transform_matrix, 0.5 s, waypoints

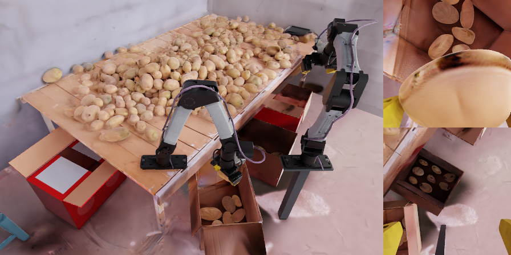R 269 -360 750, 44 -2 -90, -1 -100 2, 94. L -11 39 379, 4 -3 -100, -78 -63 -1, 88. Camera -747 198 1325, 75 -1 -66, -1 -100 0
right matrix: 0.896 -0.008 0.444 0.269 0.001 -1.000 -0.020 -0.360 0.444 0.018 -0.896 0.750; gripper: 0.094
left matrix: 0.628 -0.777 0.041 -0.011 -0.777 -0.629 -0.027 0.039 0.047 -0.015 -0.999 0.379; gripper: 0.088

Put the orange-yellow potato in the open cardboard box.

right matrix: 0.896 -0.008 0.444 0.269 0.000 -1.000 -0.020 -0.360 0.444 0.018 -0.896 0.750
left matrix: 0.629 -0.777 0.003 -0.039 -0.777 -0.629 0.002 0.040 0.001 -0.004 -1.000 0.253; gripper: 0.046
